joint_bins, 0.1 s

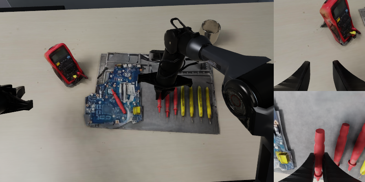R joints 31 122 -84 16 67 20, 316 -92 45, -20 14 -97, -8 -99 -12, 9. L joints 19 61 -34 -51 38 67, 286 311 166, 72 -14 -68, -19 -98 0, 29. Camera -18 -3 715, 46 -2 -89, -4 -100 0

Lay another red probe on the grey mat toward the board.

128 130 127 128 129 128 3 128 128 128 128 128 128 77
